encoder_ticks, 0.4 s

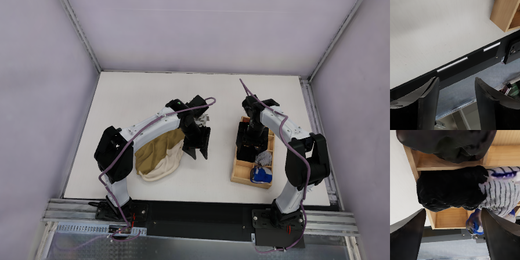R joints 19 101 75 -66 0 29, 258 -195 88, -2 -1 -100, -17 -98 1, 67. L joints -43 105 88 -61 21 -36, 210 4 135, -9 -39 -91, -13 -91 40, 40. Camera -168 7 973, 50 3 -87, 5 -100 0
2265,3194,2903,1301,2043,2381,67,1564,3242,3047,1356,2289,1635,40

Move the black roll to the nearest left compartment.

2264,3194,2908,1298,2042,2384,68,1566,3233,3051,1367,2305,1635,40
